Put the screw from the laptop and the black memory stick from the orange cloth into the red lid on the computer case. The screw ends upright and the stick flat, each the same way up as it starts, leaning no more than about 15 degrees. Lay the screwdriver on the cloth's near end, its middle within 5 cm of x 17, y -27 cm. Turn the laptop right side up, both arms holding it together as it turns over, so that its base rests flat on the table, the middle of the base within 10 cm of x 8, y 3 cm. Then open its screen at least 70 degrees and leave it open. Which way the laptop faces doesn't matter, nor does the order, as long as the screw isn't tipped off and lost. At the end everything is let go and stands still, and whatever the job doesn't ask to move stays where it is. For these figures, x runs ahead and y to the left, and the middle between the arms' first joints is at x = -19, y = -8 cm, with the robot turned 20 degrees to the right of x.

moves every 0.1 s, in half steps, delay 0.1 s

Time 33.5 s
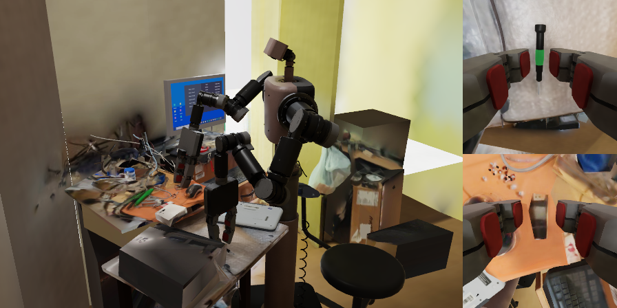C520 R443696693476595482449504586057e496616762 L493720603500600500573500569034e533646568

L500504500
R500502500 L500504498
L500506498
R500502500 L500506500
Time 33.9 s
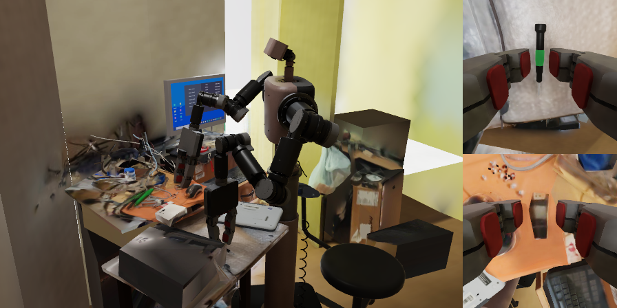C520 R443697693476595482449504586057e496617762 L493721603500600500573500569035e533646568

R500504500
R500506500
R500506500
hold
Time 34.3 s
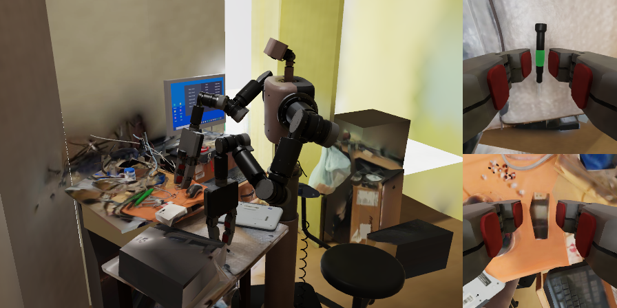C520 R444697693476595482449504586057e496617762 L493722603500600500573500569032e533647568

R500504500
R500504500
R500504500
hold
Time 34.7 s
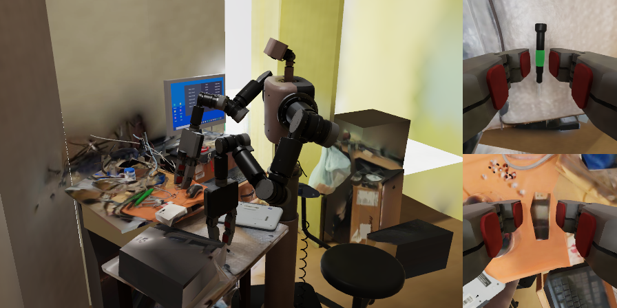C520 R444698693476595481449504586057e496617762 L493722603500600500573500569033e533647568

R500504500
R500506500
R500506500
R500506500
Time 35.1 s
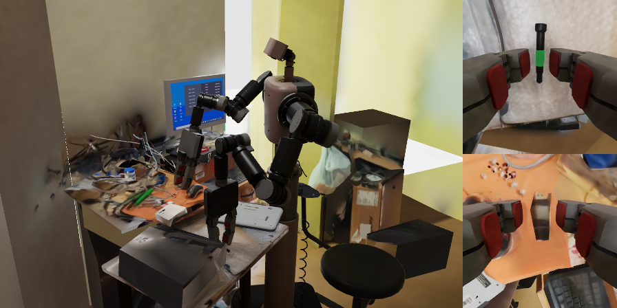C520 R444699693476595481449504586057e496618762 L493722603500600500573500569035e533647568

R500506500
R500506502
R500500500
R500500500
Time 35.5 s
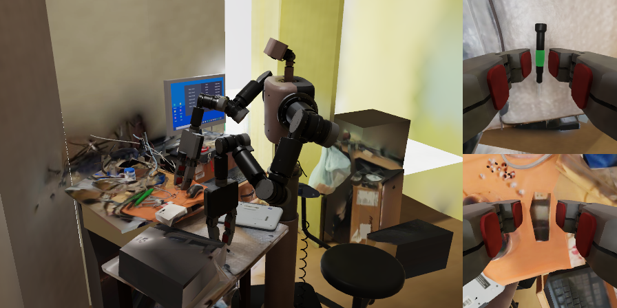C520 R443699693476595481449504586057e496618762 L493722603500600500573500569033e533647568

R500504502
hold
hold
hold
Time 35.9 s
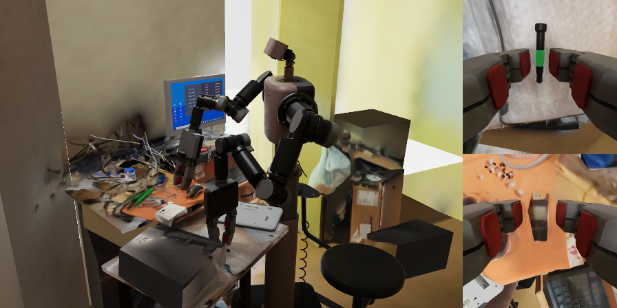C520 R443699693476595482449504586057e496618762 L493722603500600500573500569034e533647568

hold
hold
hold
hold
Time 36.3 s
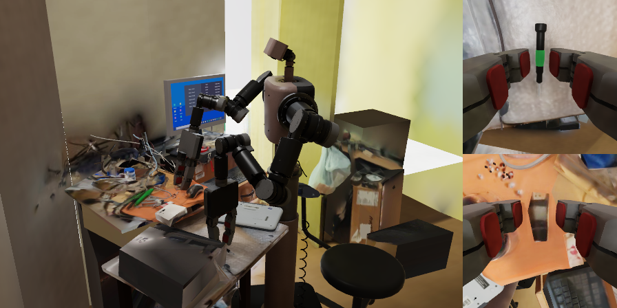C520 R443699693476595482449504586057e496618762 L493722603500600500573500569035e533647568

hold
R502500502500500500493 L500504500
R502500504498500500493 L500510500
R502502502498500500490 L500510500500502500493
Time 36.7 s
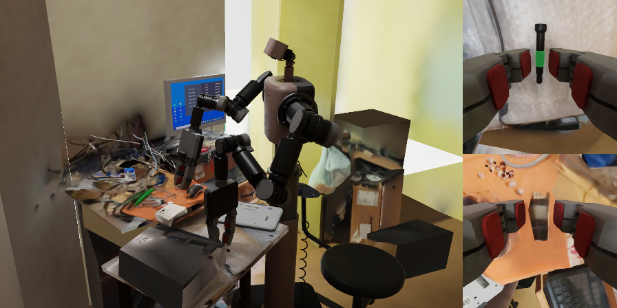C520 R443699693476595482449504586048e496618762 L493722603500600500573500569034e534647568

R502504500500500500492 L500506500500502500492
R500502500500500500493 L500504500500500500496
R500502502500500500494 L500506500500500500495
R500504502 L500504498500500500496
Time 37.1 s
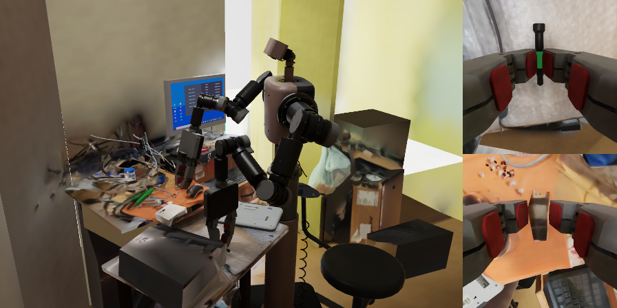C520 R444699693476595481449504586031e496619763 L493724603500600500573500568018e534647568

R500504500500500500495 L500502498
R500504500 L501504494
L502502496
L500502500
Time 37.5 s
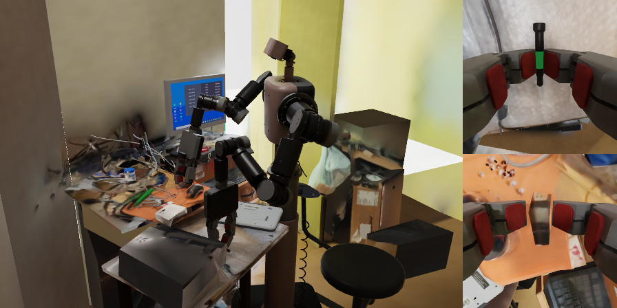C520 R444700693476595481449505586021e496619763 L493724603500600500573500568013e535647568

L500502500
R502486504 L500480502
R503472506 L498460504
R506442517 L493434511
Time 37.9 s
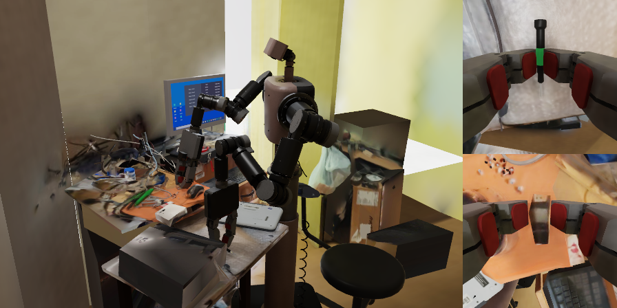C520 R444699694477595481449504586023e496619764 L494722602501600500573500568013e533646568

R510414523 L490412517
R503448512 L489446511
R500488500 L494488503
hold
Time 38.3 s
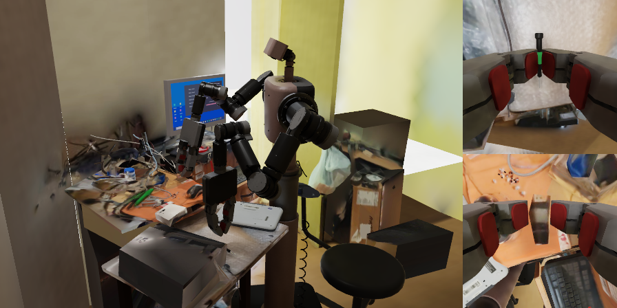C520 R445686696476595481448505586023e494615765 L492710605500600500573500568013e527641571

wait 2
R501496508 L497494512502498502500
R503490514 L494488521
R503488514 L492488523502498500500
R503488514 L492488523504498500500
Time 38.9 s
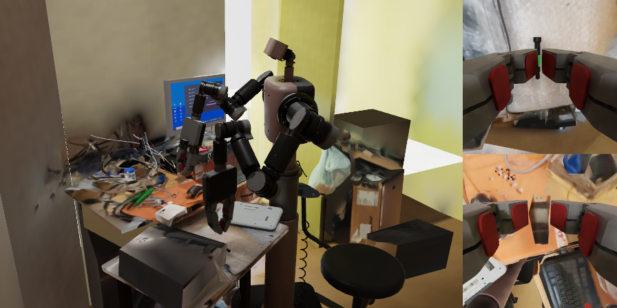C520 R446685699476595481449504586023e494615766 L491708607499600501572500569013e526641572

R502488516 L492486523
R502488516 L492486523502498502500
R503488514 L492488523504496502500
R503492510 L496492516
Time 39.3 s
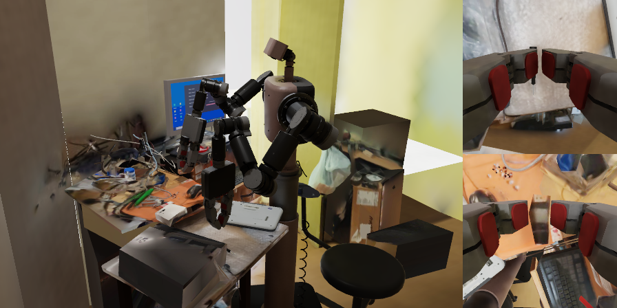C520 R446683702476595481449504586023e493616768 L490706612499600503571499570013e523640575

R503492510e493490509 L494492515
R503490514502500500500e493488511 L492488521502498500500
R502488518 L492486523504498502500
R502488516 L492488523
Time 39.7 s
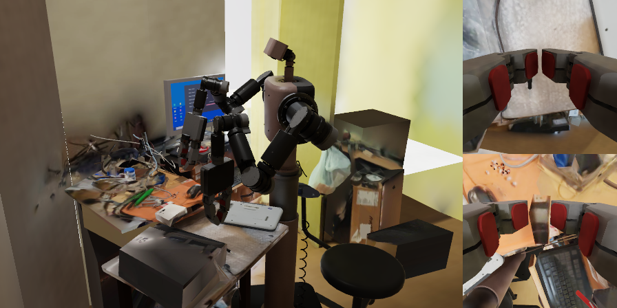C520 R447681705477596482449504586023e492615771 L488703616498600505570498571013e521639577

R503490514 L494488523504498500500
R503490514 L493486525
R503488514 L492488523502498502500
R503492510 L494492515
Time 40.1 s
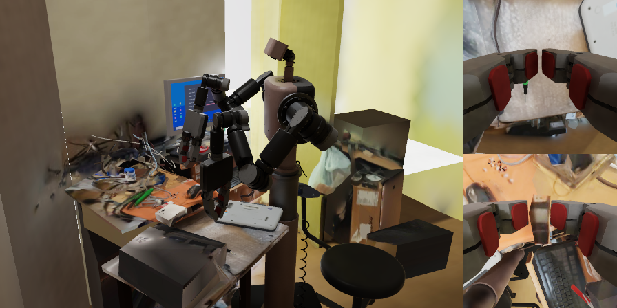C520 R448679708477596482449503586023e491615772 L487701621497600507569497572013e519638580

R503492510 L496492516502498500500
R503488514500500498500 L494488521504498500500
R502488516 L492486523504498502500
R502488516 L492488523
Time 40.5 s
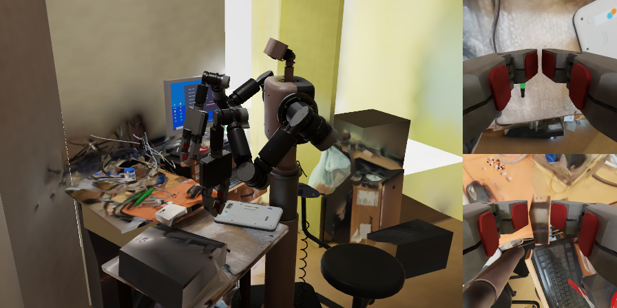C520 R449677711477596482449504586023e490615774 L486699625496600509568496573013e518636582

R503490514 L492488523502498500500
R503488514 L492486523504498500500
R504488517 L492488523504498502500
R503492510 L494492517
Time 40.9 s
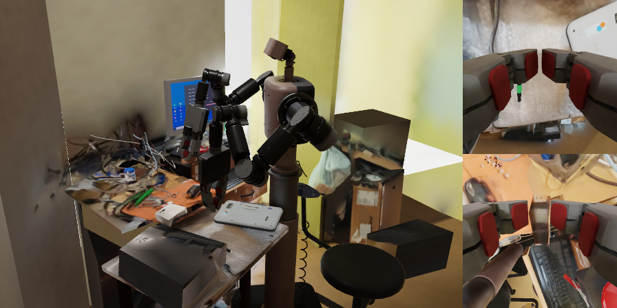C520 R449674715478596482449504586023e490614776 L484696630495599511567495574013e516635585

R501494510502502500500 L496492516502498500500
R502490516 L494488521
R502490516e494492515 L492486523504498500500
R502490516e494492517 L492486523
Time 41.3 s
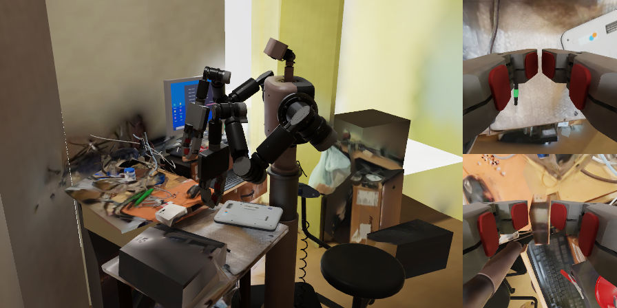C520 R450673718478596483449503586023e489614777 L482694635494599513566494575013e514633588

R502488518 L494488523502498502500
R502490516 L494488523504498502500
R502490516 L494488523
R503494510 L494492515502498500500
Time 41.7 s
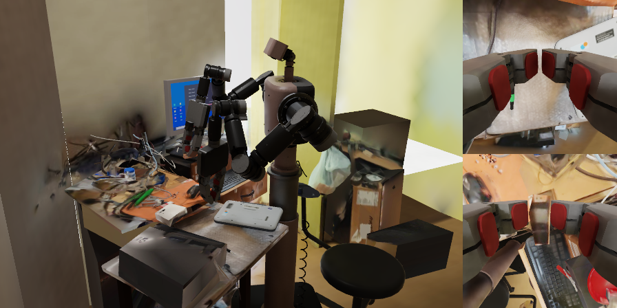C520 R451670721477596483449503586023e488613780 L481691640493599515565493575013e513632590

R503496512 L494492515
R502494518 L492492521502498502500
R502494518500500498500 L491490525504498502500
R502494518 L493490525
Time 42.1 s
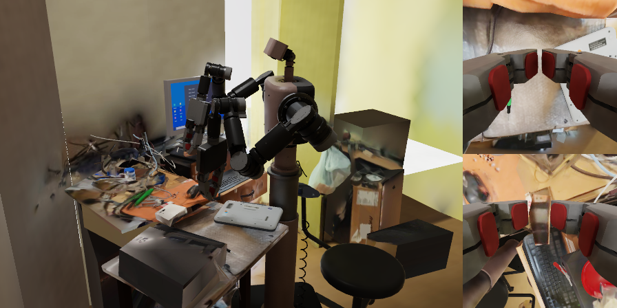C520 R451669725478596483449503586023e488613782 L480689644492598517564492576013e512630593

R502494518 L493490525502498502500
R502494516 L492490523504498502500
R502494518 L492490523
R503496512 L494494517502498502500
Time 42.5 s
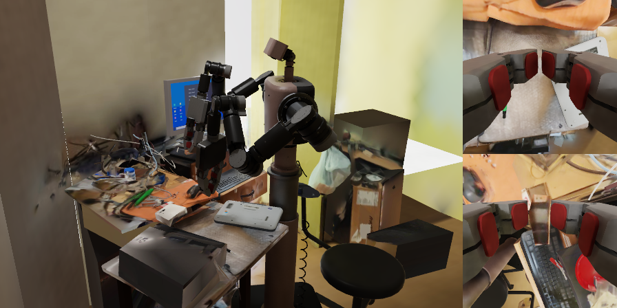C520 R452668729478596483449503586023e487613784 L478687649491598519563491577013e511629596

R503498512 L494496517
R502498518502500500500 L494496523504500502500
R502498520 L493494525
R502498518 L493494525
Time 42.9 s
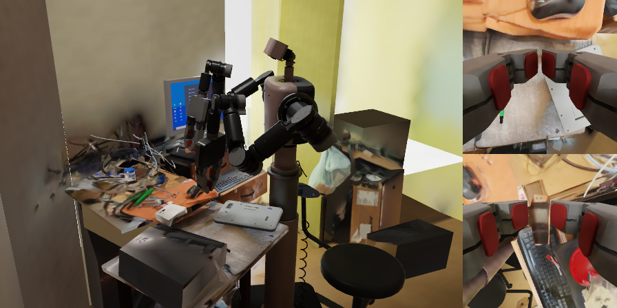C520 R452667732478596484449502586023e487613785 L476686654489597520563491577013e511628598

R502496518 L491496525504500502500
R504496519 L491496525
R502498518 L493496525502498502500
R501500514 L496496518
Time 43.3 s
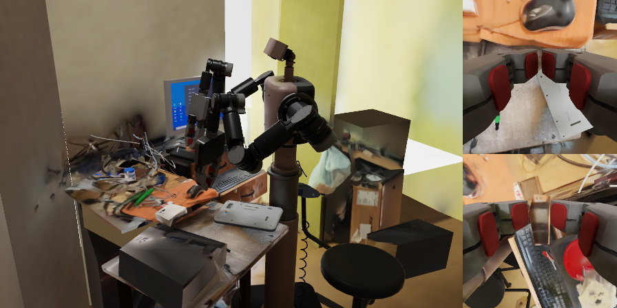C520 R453666736478596484449502586023e487614788 L475685660488597523563490577013e510627600

R503500514502500498500 L494498517502500500500
R502500518 L492500523504502502500
R502502518 L493500525
R502502518 L493500525502500502500
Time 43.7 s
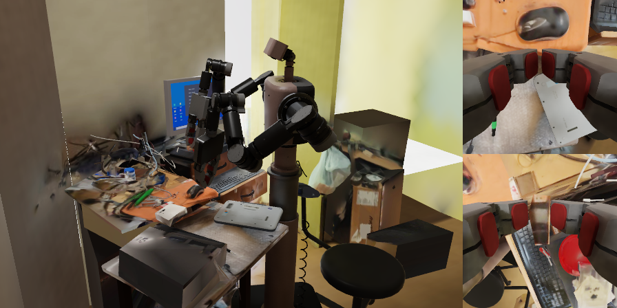C520 R454667740479597485450502586023e487615789 L473684664486596524563490577013e510627603

R502502520 L491500525
R502502520 L493500525504500502500e504508523
R502500520 L493498525e506512521
R501500514 L496500520502500502500
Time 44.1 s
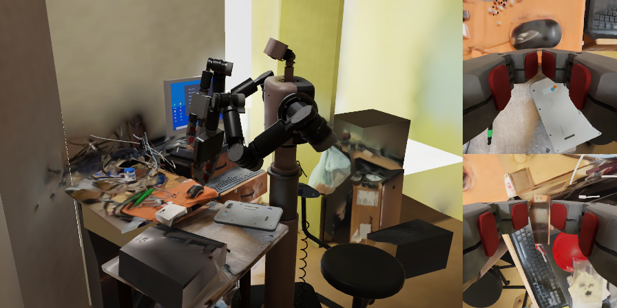C520 R454667744479597485450502586023e487616792 L471684670484595526563489577013e510627606

R503502512 L494502517
R502502518 L494504523502502502500
R502502520 L493504525504502504500
R502502520500502498500 L493504525
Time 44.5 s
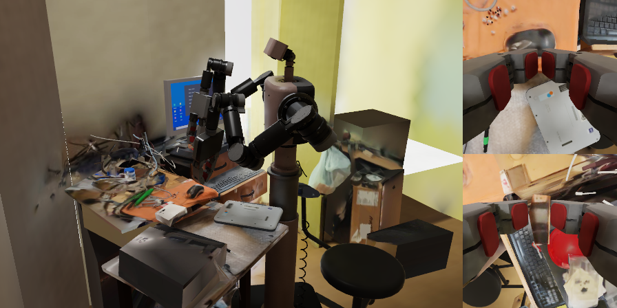C520 R454667747479597485450502586023e487617794 L470684674483595527564489576013e510628609

R502502518 L493504525502502502500
R502502518 L491502525
R502502520 L493504525502502502500
R503500514e498494520 L496502518
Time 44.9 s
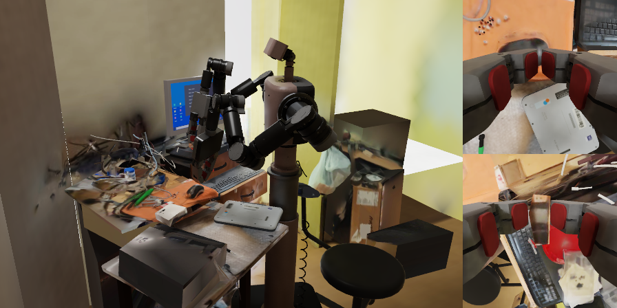C520 R455667752479597486451502587023e487618797 L468685680481594530565489575013e511628611

R503500514e498492522 L494502517502500502500
R502502520502500500500 L492504523504500504500
R502502520 L493504525
R502502518 L493504525502502502500
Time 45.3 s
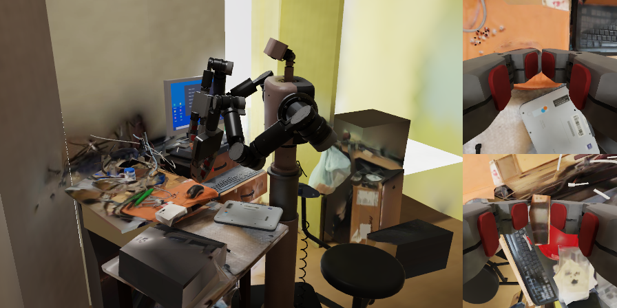C520 R456668755479597486450502587023e487618801 L467686685479593531566489575013e511629613

R502502518 L493504525
R502502520 L494504523502502502500
R502502518e499494524 L494504523504502504500e507510513
R501502514502500498500e500490522 L494504517e507510511
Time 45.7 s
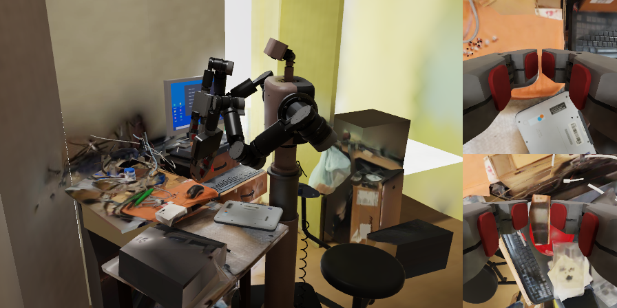C520 R456668759480597486450502587023e487618804 L465686690478592533567490574013e512628615

R500500516 L496502516
R503500514 L496502518502500502500
R501502512 L496502518
R501502510 L497502514
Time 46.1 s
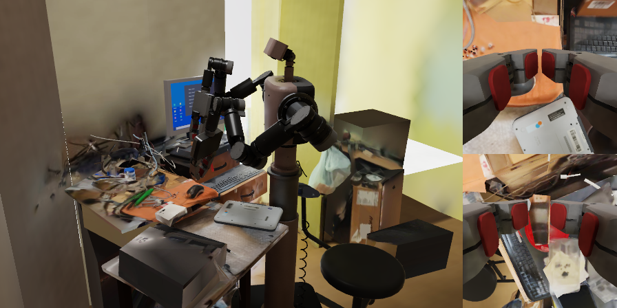C520 R456668762480597487450502587023e487618807 L464687694476591534567490573013e512630617

R501500510 L497502514502502502500
R501500510 L497502512
R501500510e502494518 L497504508
R501502508e502492518 L497500510
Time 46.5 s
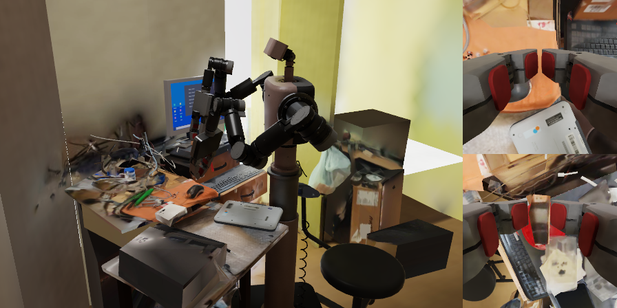C520 R457669764480597487450502587023e488618809 L463688697476590536568490573013e513630618

R501502508 L497500510
R501500506 L497502508502500502500
R499500506 L497502506
R499500506 L499500508
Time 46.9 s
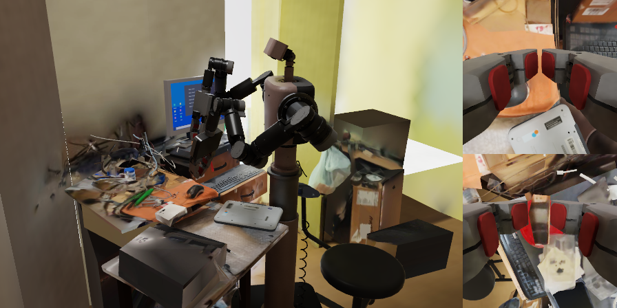C520 R457669766480597487450501587023e488618811 L463687699475590536568490572013e513629619

R502500504 L499500506
R502502504 L499500506
R500500504 L497500506
R500500504 L498500504502502502500
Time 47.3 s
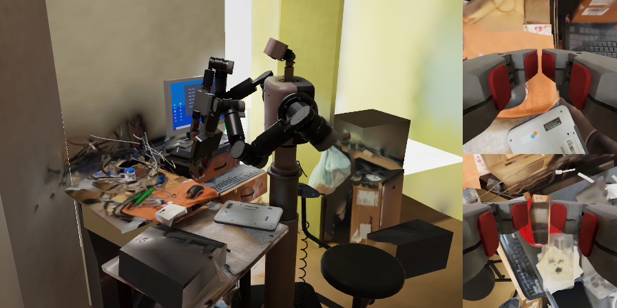C520 R457669767480597487450501587023e488618812 L463688700475590536568490572013e513630620

L500502504
R500500504 L500502504
R502500504 L498500504
R502500504 L498500504
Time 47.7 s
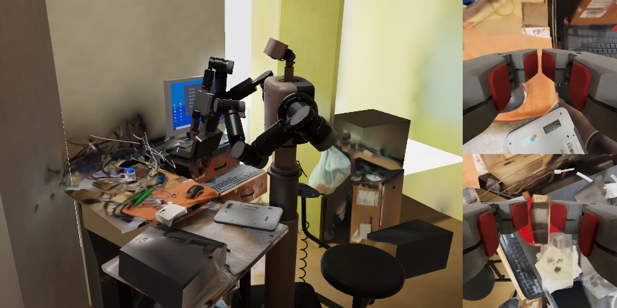C520 R457669767480597487450501587023e488618813 L462688701474589537569490572013e513630620

R500500504e501494510 L500502504
R500500504e501492510 L500500504
R499500506 L500500504
L500500504
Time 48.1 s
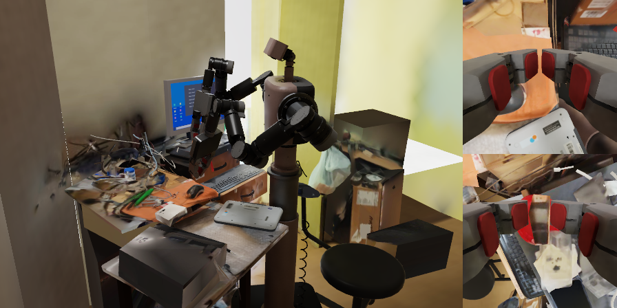C520 R457669768481597487450502587023e489617814 L462688702475589537569490572013e513630620

L500500504
hold
hold
hold
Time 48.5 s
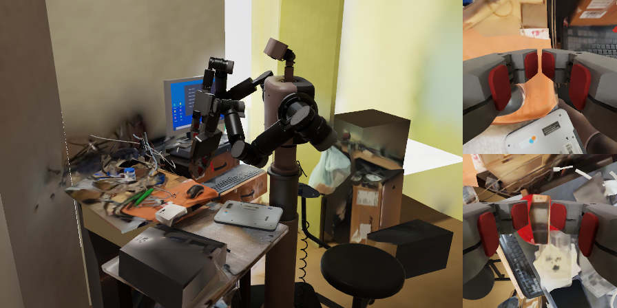C520 R457669769481597487451502587023e489617815 L462688703475589537569490572013e513629620

R500504500 L503498488
R500508500 L506498477498498498500
R500508502 L507498475
R502508502 L507496475498500498500
R500508500 L507498473496498496500
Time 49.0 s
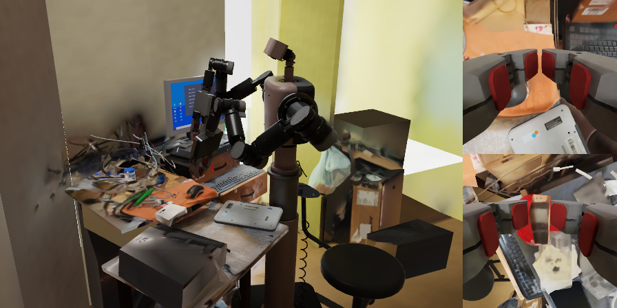C520 R457670769480597487451502587023e489618815 L463688699475590536569490572013e513630619

R500508500 L507498473
R500508500 L506496477498500498500
R500506500 L506498481
R500506500 L506496479498498498509
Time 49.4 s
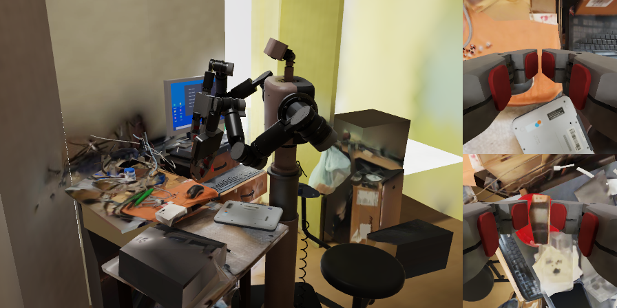C520 R457672769480597487451502587023e489620815 L465687693477591534568490573013e512630616

R500506500 L509496475498498496509
R500506500 L507498475498498496500
R500508500 L507498475
R500508500 L507496475496498498500
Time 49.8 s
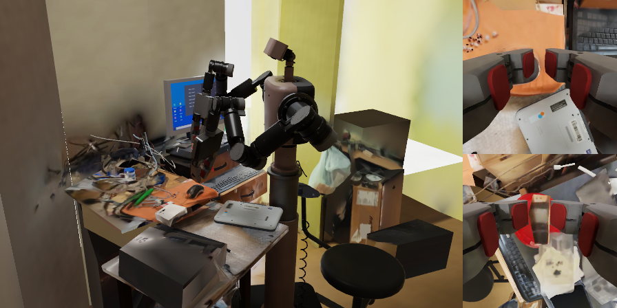C520 R457673769480597487451502587023e490621815 L466687688479592533567489574022e512630615

R500506500 L507498475
R500506500 L507496475498500498500
R502506500 L506496479498498498500
R500504500 L506498479498498496508
